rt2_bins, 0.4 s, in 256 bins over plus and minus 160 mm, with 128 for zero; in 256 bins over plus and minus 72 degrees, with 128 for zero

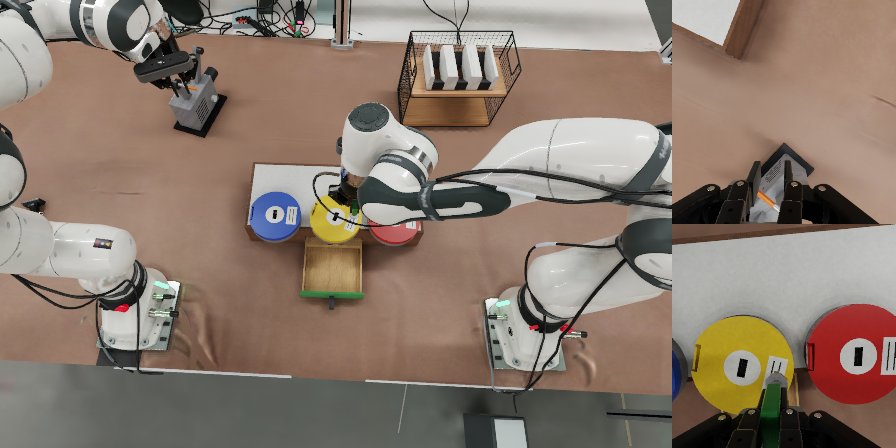R 191 -50 214, -2 -1 -100, -5 -100 1, 14. L 467 415 296, -1 0 -100, -44 90 0, 26. Camera -248 -16 1116, 40 1 -92, 5 -100 1

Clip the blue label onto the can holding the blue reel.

0 94 151 115 125 108 145 255 128 128 128 128 128 128 181
